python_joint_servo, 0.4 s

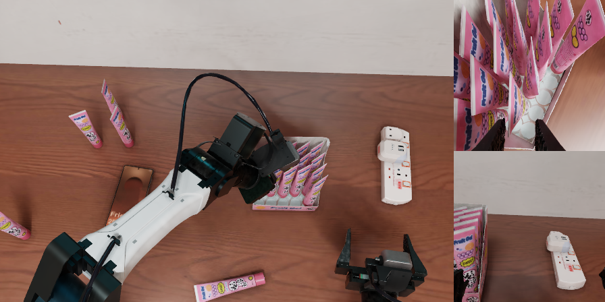R joints 4 1 1 -4 10 -7, 242 -267 196, 99 -12 -6, -11 -98 15, 96. L joints -37 111 88 -31 17 22, 380 -78 153, 27 -56 -78, -89 -45 1, 19. Camera 75 -4 878, 44 2 -90, 4 -100 0
right.servo_j([0.073, 0.017, 0.026, -0.070, 0.181, -0.128])
right.gripper.move(0.096)
left.servo_j([-0.642, 1.929, 1.529, -0.549, 0.303, 0.380])
left.gripper.move(0.019)

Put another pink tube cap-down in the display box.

left.servo_j([-0.518, 1.734, 1.476, -0.600, 0.269, 0.350])
left.gripper.move(0.034)
